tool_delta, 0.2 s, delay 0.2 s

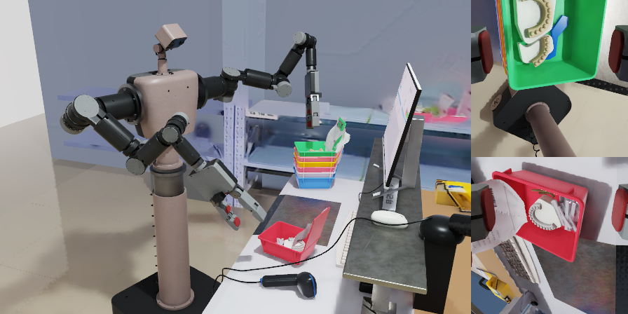R 50 748 1388, 63 78 2, -67 52 53, 106. L 380 607 2103, 2 94 -35, 1 -35 -94, 106. Base. Head 16 48. Camera 900, 0 34 94, 100 0 0

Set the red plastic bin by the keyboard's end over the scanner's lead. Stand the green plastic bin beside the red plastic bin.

R488503513502501503438 L505489512495500502438 B500500499
